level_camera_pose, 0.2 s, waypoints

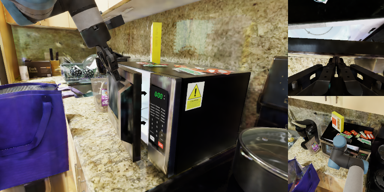R -88 84 511, 38 91 19, 45 0 -89, 1. Camera 349, 1 28 96, 100 -3 0
R478521378538591519545500411001

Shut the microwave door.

R479521378538591519545500411000
